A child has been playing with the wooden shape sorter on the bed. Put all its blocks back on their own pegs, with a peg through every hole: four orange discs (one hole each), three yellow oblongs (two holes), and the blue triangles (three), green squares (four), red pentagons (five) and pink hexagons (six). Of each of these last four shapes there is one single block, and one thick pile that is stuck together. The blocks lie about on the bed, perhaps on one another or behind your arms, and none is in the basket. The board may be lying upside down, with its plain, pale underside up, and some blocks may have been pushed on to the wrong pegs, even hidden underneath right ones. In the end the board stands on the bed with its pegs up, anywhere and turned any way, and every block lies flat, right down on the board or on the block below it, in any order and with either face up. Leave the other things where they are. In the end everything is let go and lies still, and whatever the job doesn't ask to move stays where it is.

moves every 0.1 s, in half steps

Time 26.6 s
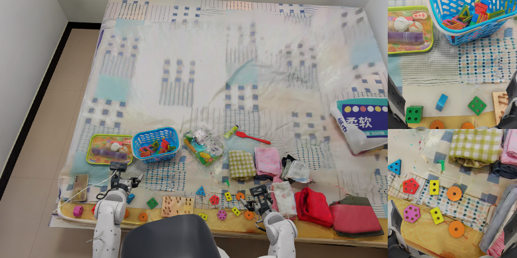C562 R567809329474559576595503530127e565761204 L424793351510555583599498489126e419760220

R475516505493500498494 L483518489493498501494
R451530513485500494494 L465534480487498500494
R408546525478498492488 L436560465477496501488
R385558531472498492488 L419576453471494503488
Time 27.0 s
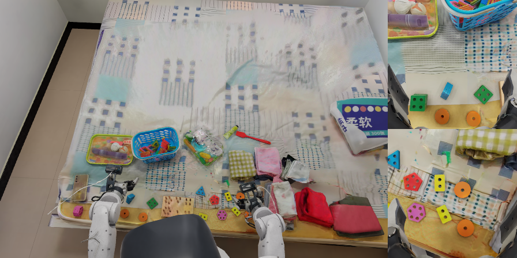C562 R556818331479571567596502528116e561764211 L416802346509564576600497491115e416760220

R369564534469496492488 L409584448469492503488
R371564536468496490488 L409586448467492501488
R368564535469496492488 L406584451467492504488
R369564537469496492488 L408580452469492503488
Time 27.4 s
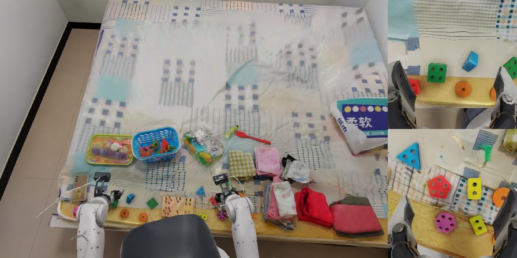C562 R532833336485586548596501528099e550770228 L398820335504581559600497497098e410759221

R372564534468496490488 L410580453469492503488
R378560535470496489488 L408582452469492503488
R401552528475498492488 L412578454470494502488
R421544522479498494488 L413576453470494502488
